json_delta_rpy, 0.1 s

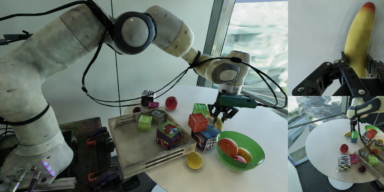R 758 -62 28, -2 -2 -100, -86 51 1, 33. Camera 188 -454 480, 33 82 -48, 93 -36 2

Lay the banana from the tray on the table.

{"arm": {"position": {"x": 0.0, "y": 0.2, "z": -2.7}, "grip": 0.01}}
